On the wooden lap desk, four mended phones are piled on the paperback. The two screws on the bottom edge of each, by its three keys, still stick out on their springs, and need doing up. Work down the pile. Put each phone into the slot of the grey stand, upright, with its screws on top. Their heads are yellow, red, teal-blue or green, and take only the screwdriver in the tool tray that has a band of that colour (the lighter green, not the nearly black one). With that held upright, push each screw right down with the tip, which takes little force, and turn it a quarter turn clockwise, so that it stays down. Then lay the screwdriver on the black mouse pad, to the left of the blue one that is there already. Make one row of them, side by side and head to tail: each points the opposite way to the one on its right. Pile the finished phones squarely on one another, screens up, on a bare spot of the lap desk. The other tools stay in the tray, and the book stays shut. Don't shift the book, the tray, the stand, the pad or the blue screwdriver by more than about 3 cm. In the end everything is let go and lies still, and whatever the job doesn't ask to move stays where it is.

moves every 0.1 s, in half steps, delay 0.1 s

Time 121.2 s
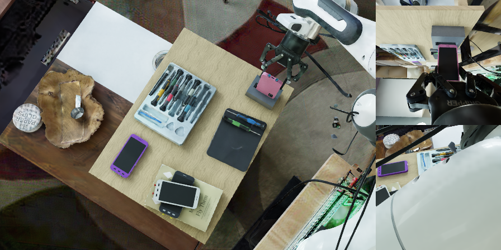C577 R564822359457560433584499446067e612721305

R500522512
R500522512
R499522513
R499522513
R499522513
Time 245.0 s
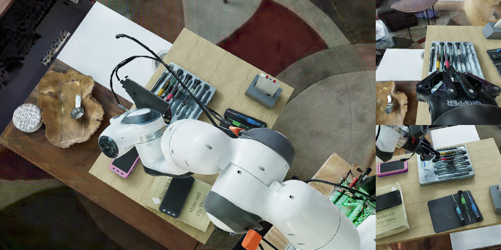C577 R482846354538571559584500445016e531716273

R502518511
R499518509
R499520509
R497516508
R497514508
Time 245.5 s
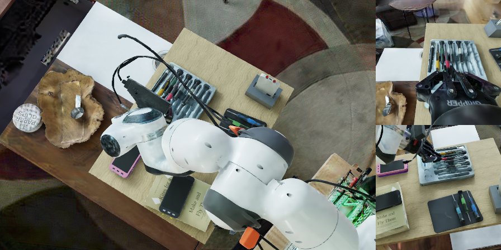C577 R482849355538572558584500445016e530718274

R497512508
R497510508
R497506508
R499506509
R500506507
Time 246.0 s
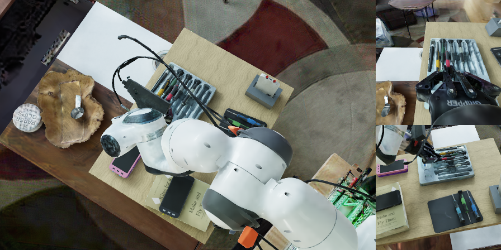C577 R482850355538572558584500445016e530719274

R500506507
R498506506
R498506506
R500506504
R500506504
R501506503
R499506502
R499506502
R499506502
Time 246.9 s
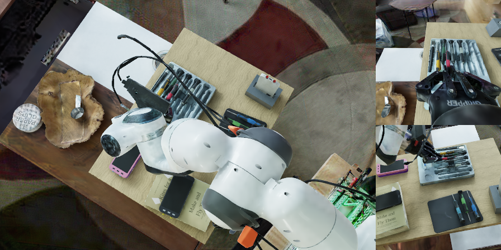C577 R482850355538571559584500446017e530719275

R500506500
R500506500
R500506500
R500506500
R500506500
R500502500501500498484
R500500500501500498484
R500500500500500500488
R499500497500500500490
